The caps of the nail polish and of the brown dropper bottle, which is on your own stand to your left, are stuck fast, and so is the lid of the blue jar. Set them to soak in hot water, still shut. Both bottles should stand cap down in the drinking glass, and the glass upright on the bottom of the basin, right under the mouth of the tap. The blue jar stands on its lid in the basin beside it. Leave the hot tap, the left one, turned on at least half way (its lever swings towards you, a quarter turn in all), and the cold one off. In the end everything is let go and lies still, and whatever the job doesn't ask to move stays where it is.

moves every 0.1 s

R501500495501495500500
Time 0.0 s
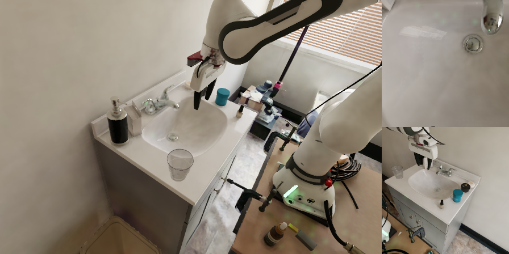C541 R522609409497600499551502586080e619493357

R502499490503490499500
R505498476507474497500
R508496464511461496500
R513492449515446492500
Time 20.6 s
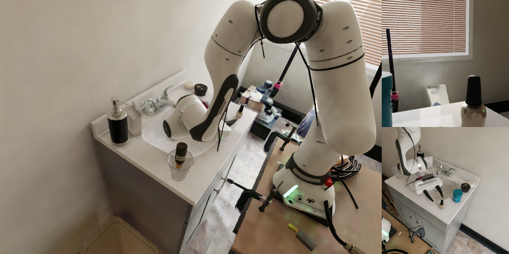C541 R565641437583514555555501416068e557523387

hold
R501501498
R502502498
R502502498
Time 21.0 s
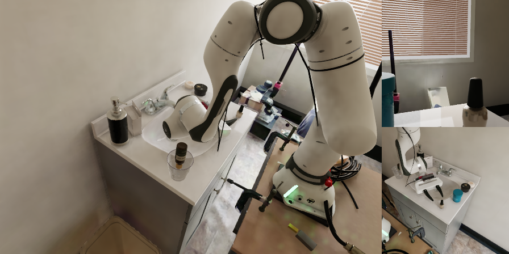C541 R564640437582513555556500417068e557524386

R502501498
hold
hold
hold
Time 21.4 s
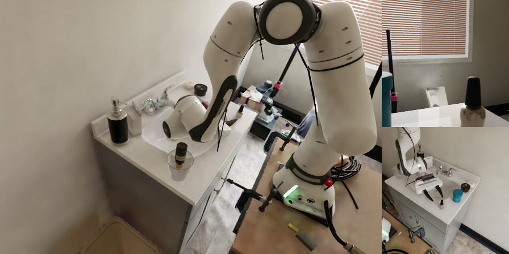C541 R565640437583513554555500416068e557524386

hold
R503501502
R506502504
R514504509
R522507514
R529510519
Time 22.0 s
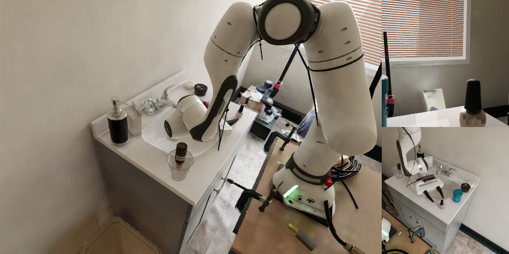C541 R568640438584511553553500415068e557524387

R533513522
R530513522499498503486
R526513519499497503486
R519511514500497503488
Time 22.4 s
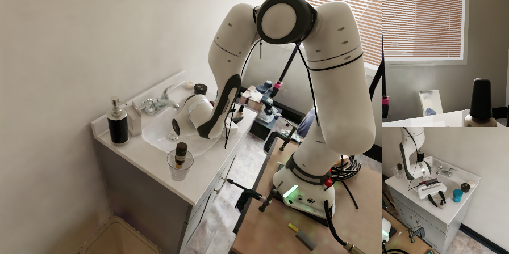C541 R576642444585511551552498414054e558524390

R513509510500496503495
R507508507501496504500
R504507505501496504500
R503506504501496504500
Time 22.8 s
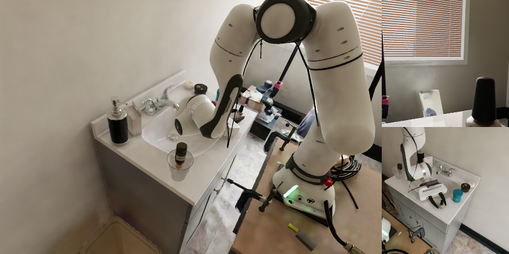C541 R577643445585511552552498415051e559524391

R503506504500497504500
R503506504500497504500
R504504503500497503500
R503502502
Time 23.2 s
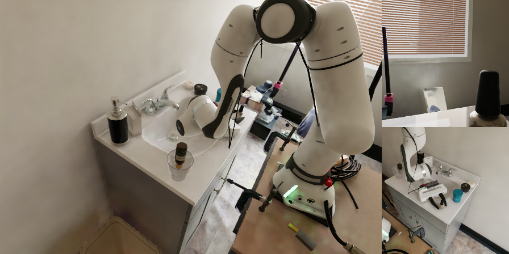C541 R578645446583512554554499416051e559524391

hold
hold
R499499498
R499499499
